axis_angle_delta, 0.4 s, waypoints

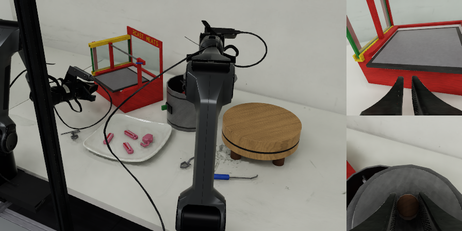R 537 -71 221, 73 32 -60, 40 -92 0, 24. L 445 340 87, 97 -8 -23, -12 -98 -17, 9. Camera -546 -541 711, 76 42 -50, 49 -87 0

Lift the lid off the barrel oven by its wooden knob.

right position: -0.3 -5.7 2.5; rotation: 0.38 -0.89 -0.27 4.6; gripper: 0.0
left position: 0.2 0.2 -0.7; rotation: -0.94 0.14 0.30 8.1; gripper: 0.0
